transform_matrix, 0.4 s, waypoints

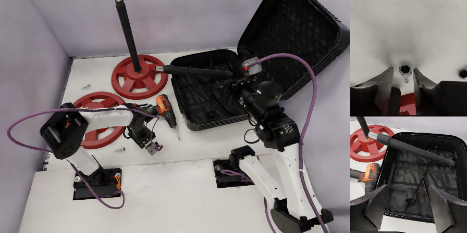R 211 -242 330, 94 28 -21, 29 -96 -1, 67. L 181 127 14, -6 -4 -100, -66 75 1, 33. Camera -200 -33 870, 49 -2 -87, -7 -100 -2
right matrix: 0.202 0.288 0.936 0.211 0.055 -0.958 0.282 -0.242 0.978 -0.006 -0.209 0.330; gripper: 0.067
left matrix: -0.751 -0.658 -0.057 0.181 -0.657 0.753 -0.040 0.127 0.069 0.007 -0.998 0.014; gripper: 0.033

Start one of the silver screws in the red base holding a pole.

right matrix: 0.204 0.277 0.939 0.211 0.052 -0.961 0.272 -0.242 0.978 -0.006 -0.210 0.330; gripper: 0.068
left matrix: -0.756 -0.652 -0.058 0.179 -0.651 0.759 -0.037 0.130 0.068 0.010 -0.998 0.011; gripper: 0.034
